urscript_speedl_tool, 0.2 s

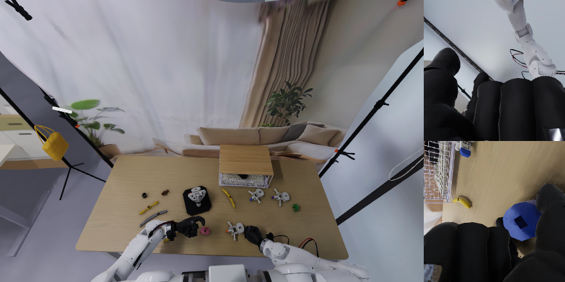R 277 1244 397, 28 77 58, 91 -1 -42, 53, tips -14 -111 213, 2 -176 207, -20 -127 106, -7 -125 94, 13 -116 90. L -53 978 330, 52 -85 -12, 85 51 13, 36, tips -21 130 208, -3 173 204, -19 130 105, -5 128 94, 12 123 87. Camera 1270, 1 74 67, 100 -1 0

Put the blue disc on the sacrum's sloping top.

speedl(in_tool([0.010, -0.003, -0.004, 0.00, 0.01, 0.01]), a=5) # right
rq_move(142) # right
set_thumb([0.000, 0.000, 0.000]) # right
set_index([0.000, 0.000, 0.000]) # right
set_middle([0.000, 0.000, 0.000]) # right
set_ring([0.000, 0.000, 0.000]) # right
set_little([0.000, 0.000, 0.000]) # right
speedl(in_tool([0.000, 0.000, 0.000, 0.00, 0.00, 0.00]), a=5) # left
rq_move(156) # left
set_thumb([0.000, 0.000, 0.000]) # left
set_index([0.000, 0.000, 0.000]) # left
set_middle([0.000, 0.000, 0.000]) # left
set_ring([0.000, 0.000, 0.000]) # left
set_little([0.000, 0.000, 0.000]) # left
